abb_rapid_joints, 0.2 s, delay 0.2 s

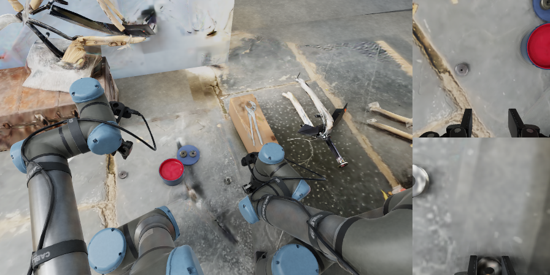R joints -53 -84 -150 -37 91 9, 303 -202 14, 0 0 -100, 47 -88 0, 29. L joints -57 -60 -125 -86 92 45, 302 312 247, 0 0 -100, -21 -98 0, 42. Camera -101 -17 987, 56 3 -83, 8 -100 1
T_ROB_R: MoveAbsJ [-52.7,-83.9,-150.0,-37.4,91.2,8.9], vmax, fine, tool0;
T_ROB_R: g_MoveTo 29.1;
T_ROB_L: MoveAbsJ [-57.2,-59.8,-124.6,-85.9,91.6,44.6], vmax, fine, tool0;
T_ROB_L: g_MoveTo 41.9;

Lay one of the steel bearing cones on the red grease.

T_ROB_R: MoveAbsJ [-48.8,-77.0,-144.8,-49.3,91.3,12.8], vmax, fine, tool0;
T_ROB_R: g_MoveTo 16.9;
T_ROB_L: g_MoveTo 40.7;
